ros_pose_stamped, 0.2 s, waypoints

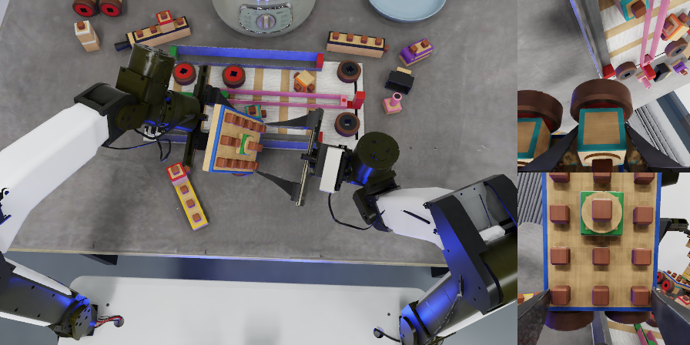R 283 -25 154, 19 98 -1, 90 -17 40, 77. L 327 30 154, 14 -76 -63, 91 -16 39, 31. Camera -2 -28 795, 35 2 -94, 3 -100 -1
right_pose: {position: {x: 0.2831, y: -0.0251, z: 0.1536}, orientation: {x: -0.443, y: -0.553, z: -0.623, w: 0.331}}
right_gripper: {position: 0.0772}
left_pose: {position: {x: 0.3273, y: 0.0299, z: 0.1538}, orientation: {x: 0.740, y: 0.519, z: -0.178, w: 0.389}}
left_gripper: {position: 0.0312}

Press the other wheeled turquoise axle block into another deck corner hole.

right_pose: {position: {x: 0.2828, y: -0.0251, z: 0.1534}, orientation: {x: -0.444, y: -0.553, z: -0.623, w: 0.331}}
right_gripper: {position: 0.0364}
left_pose: {position: {x: 0.3263, y: 0.0268, z: 0.1570}, orientation: {x: 0.741, y: 0.518, z: -0.180, w: 0.389}}
left_gripper: {position: 0.0000}
